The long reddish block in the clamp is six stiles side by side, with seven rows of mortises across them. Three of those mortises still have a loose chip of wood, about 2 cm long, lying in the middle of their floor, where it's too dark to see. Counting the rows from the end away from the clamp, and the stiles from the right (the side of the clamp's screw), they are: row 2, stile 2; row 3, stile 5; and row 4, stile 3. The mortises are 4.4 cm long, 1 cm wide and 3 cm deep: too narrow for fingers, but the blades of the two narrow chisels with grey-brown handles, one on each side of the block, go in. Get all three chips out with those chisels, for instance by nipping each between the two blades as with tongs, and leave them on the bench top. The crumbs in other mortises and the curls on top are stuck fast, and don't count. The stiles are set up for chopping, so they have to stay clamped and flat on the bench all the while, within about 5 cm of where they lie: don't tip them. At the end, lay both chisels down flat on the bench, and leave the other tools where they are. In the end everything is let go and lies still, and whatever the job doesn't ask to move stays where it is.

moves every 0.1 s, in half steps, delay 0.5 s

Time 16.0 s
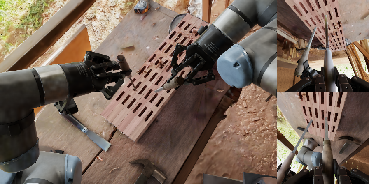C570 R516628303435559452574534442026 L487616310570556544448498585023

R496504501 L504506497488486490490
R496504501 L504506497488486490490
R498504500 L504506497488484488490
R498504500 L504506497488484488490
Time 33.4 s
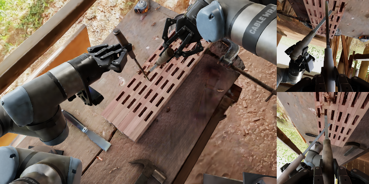C570 R511630325435557449574532441026 L486618331567532567426532559023

R493498507 L495502507
R493498507 L495502507
R495500507 L495502507
R495500507 L495502507
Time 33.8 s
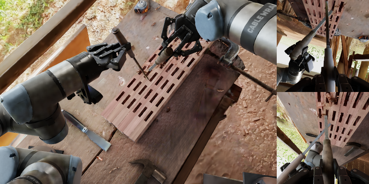C570 R511630325435557449574532441026 L486618332567532567426533559023

R495500507 L495502507
R495500507 L495502507
R495498505 L495502507
R496498503 L497502505
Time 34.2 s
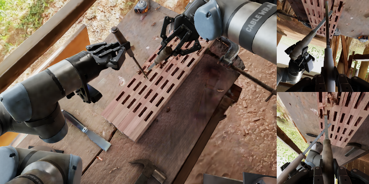C570 R510630326435557449574532441026 L485619333567532567426533559023

R496498503
hold
hold
hold
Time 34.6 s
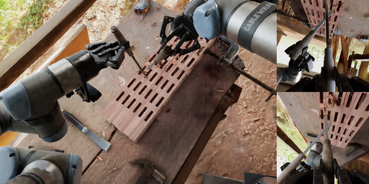C570 R510630327435557449574533441026 L484619333567532567426533559023

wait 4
R504508497 L501504504
R506516497 L501510508
R506518497 L501512508
R507518495 L500512510
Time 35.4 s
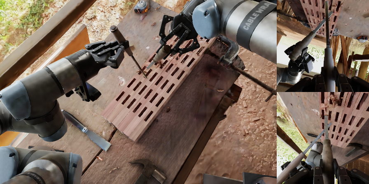C570 R509630327435556449574533441026 L484619334567532566426533559023

R509514494 L498510511
R509512494 L496508511
R511510494 L496508511
R511508494 L494506509
R511506494 L493504507
R511502494 L493504507
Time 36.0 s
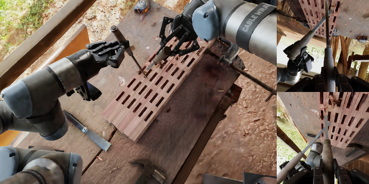C570 R510632327435556449574533441026 L484621335567532566426533559023

R511502492 L493504505
R511502494 L493504505
R509500494 L494504503
R504498499497500496490 L502500498503500504490
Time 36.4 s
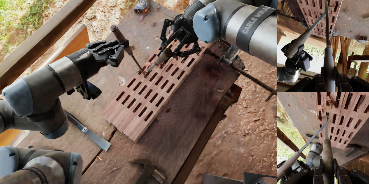C570 R511633326435556449574532441026 L484621336567532567426533559023

R497496505495500493490 L509498492505500507490
R495496505494500491490 L510496490508500509490
R490496510492500489490 L516494485508500511490
R486498511492500487490 L519494482510500512490
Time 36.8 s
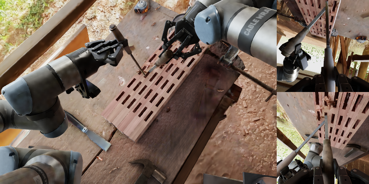C570 R511633325435556449574533441026 L483622337568532566426533559023

R484498513489500486490 L521492482510500512490
R486498511492500487490 L517494485510500510490
R486500511492500487490 L519494482510500510490
R484500511492500487490 L519494482510500510490
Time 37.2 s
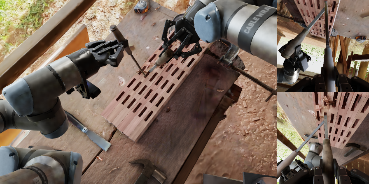C570 R511633326436557448575530440026 L484622336567532567426530560023

R482500513492500487490 L521496482512500512490
R486500511492500489490 L517496485510500510490
R486500513492500487490 L519498482510500510490
R484502513493500485490 L521498482508500513490
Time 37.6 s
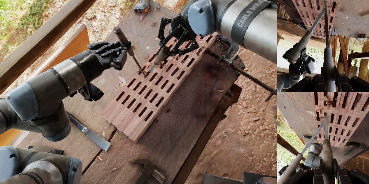C570 R509632327439558446576523439026 L486621334565533568424524561023

R482502513493500483490 L523498480508500513490
R482504513495500483490 L523500480509500515490
R482506513495502483490 L523504480507500515490
R484506513497502482490 L521506480505500515490
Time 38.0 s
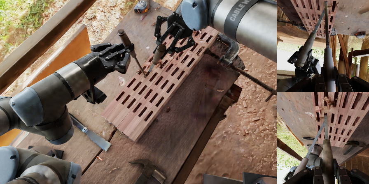C570 R507632329442559444577518439026 L488621332564533570423518561023

R488506510497502486490 L517506485503500514490
R490506510499500486490 L516506487499502516490
R490508510499500486490 L514508487495502517490
R492508510499500486490 L514508487493502520490
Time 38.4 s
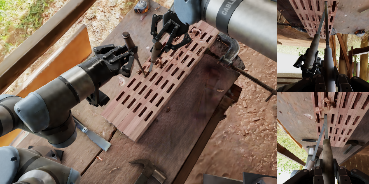C570 R505632330446561442578511438026 L491620330562534571422512562023

R491510508502500487490 L512508488491500520490
R493508507500500490490 L510506490493500516490
R495508505501500492490 L508506490489500516490
R497508505499500494490 L507508493487500517490
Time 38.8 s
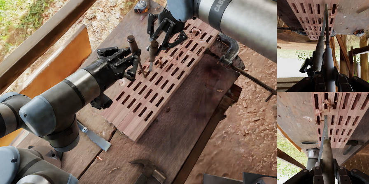C570 R503633332449564442578506438026 L493621328560538571422506562023

R497508505 L505508493485500519490
R496510503497500494490 L505510493483500519490
R496508503 L503508493485500517490
R498508502 L503508493488500512490
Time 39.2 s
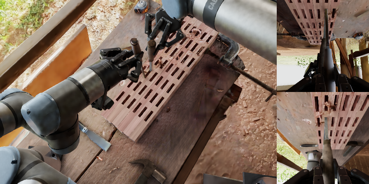C570 R502634333452566442578502438026 L494622327557544570422503562023

R500508500 L501506496490500510490
R500510500 L502508498491500508490
R502510500 L502508498493500507490
R502510500 L500506498493502505490
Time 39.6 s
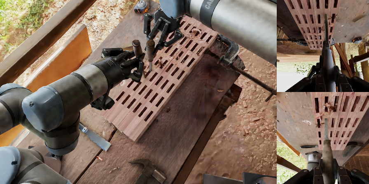C570 R501635333453567442578500437026 L495624326553553566422501562023

R502510500 L500506498
R502510500 L500506498
R502510500 L500506500
R502510500 L500506500
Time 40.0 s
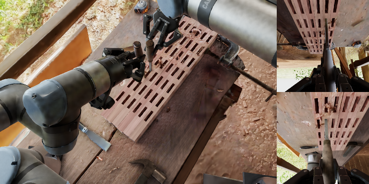C570 R501635333454567441578499437026 L495625326551558564422500562023

R502510500 L500506500
R502510500 L500508500
R502508500 L500508500
R502508500 L500506500
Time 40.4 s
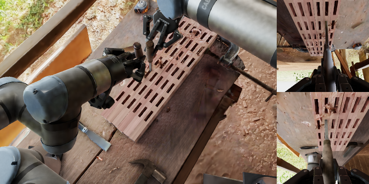C570 R501636333454567441578499437026 L495625326550560562422500563023

R502506500 L500504500
R502504500
R502504500
hold
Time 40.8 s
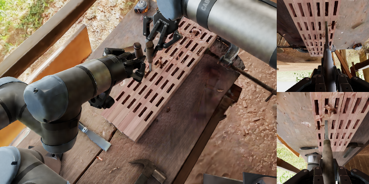C570 R501637333454567441578499437026 L495626326550560562422500563023

hold
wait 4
R497500496 L500500500
R495498495 L502500502
R492498491 L503500504
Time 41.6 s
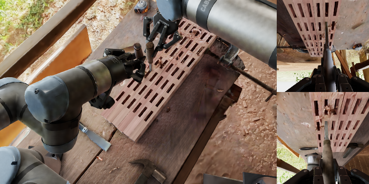C570 R501638333454567441578499438026 L495627326550560562422500563023

R490498490498500502490 L503500504502500500490
R490496488 L503498504
R492496487497500505490 L503498504504500497490
R492494491 L502496502506500497490
R495492493 L502496502506500497490
R495490495 L502494500506500497490
R495488495 L502492500
R495484495 L500490500504500497490
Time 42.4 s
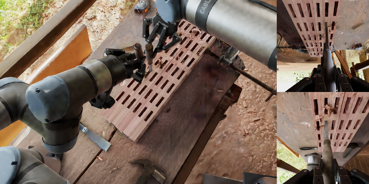C570 R500638332454566441578499438026 L495627326550560562422500563023

R497480494 L500486500504500497490
R497476496498500502490 L500484500505500495490
R497472496 L500478500505500495490
R497468496 L500474500505500495490
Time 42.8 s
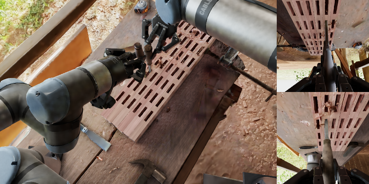C570 R500638331453565440578499438026 L496626326551558564422500563023

R498464498 L500470500505498495490
R498458498 L500464500505498495490
R498454498 L500458500505500495490
R502448498 L504452497506500497490
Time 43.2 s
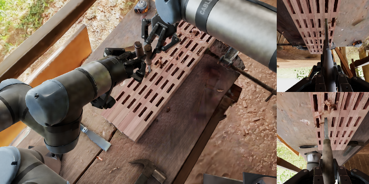C570 R500637331453565440578499438026 L496625326552556564422500563023

R505446495 L508450497506500497490
R513450492 L515454491
R522456486 L524460487504500497490
R522466488 L522470488
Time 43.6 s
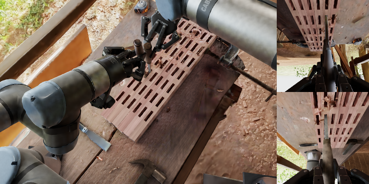C570 R500633331453564440578498438026 L496621326553553566422500562023

R528476485 L528480485503500495490
R533484482 L531488482
R527488483 L528492485
R531492482 L531494482504500497490
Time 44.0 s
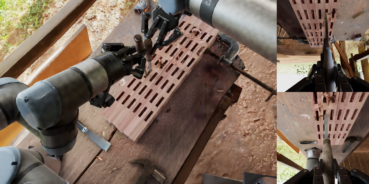C570 R500629330453564440578499438026 L497617326553551567422500562023

R535492479 L535496479506500497490
R529494482 L529496482
R533494480 L533496482
R535494479 L535496481504500497490
